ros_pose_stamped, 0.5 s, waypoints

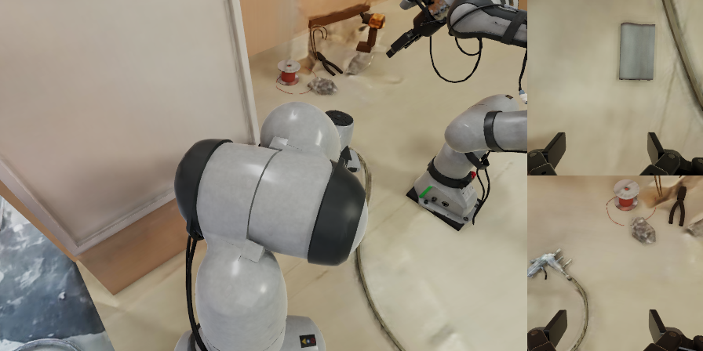R 345 -498 399, 48 0 -88, -2 -100 -1, 90. L 215 -17 125, 2 -2 -100, -99 -12 -1, 90. Camera -89 489 945, 47 -42 -78, -67 -74 0
right_pose: {position: {x: 0.3447, y: -0.4979, z: 0.3988}, orientation: {x: -0.969, y: 0.013, z: -0.246, w: 0.002}}
right_gripper: {position: 0.0896}
left_pose: {position: {x: 0.2150, y: -0.0172, z: 0.1250}, orientation: {x: 0.749, y: -0.662, z: 0.014, w: 0.004}}
left_gripper: {position: 0.0896}

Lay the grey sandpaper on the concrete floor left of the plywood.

left_pose: {position: {x: 0.1881, y: -0.1356, z: 0.0366}, orientation: {x: 0.731, y: -0.682, z: 0.000, w: 0.000}}
